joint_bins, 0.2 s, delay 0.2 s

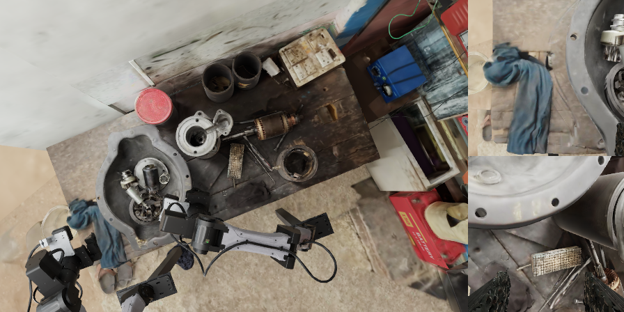R joints 56 113 131 -92 21 -9, 270 -9 283, 44 2 -90, 79 -48 37, 47. L joints 11 75 99 -85 5 10, 268 347 323, 48 0 -88, -1 -100 -1, 93. Camera 292 -147 1404, 5 -1 -100, -35 -94 0

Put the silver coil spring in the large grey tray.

128 129 129 128 128 128 130 128 128 128 128 128 128 253
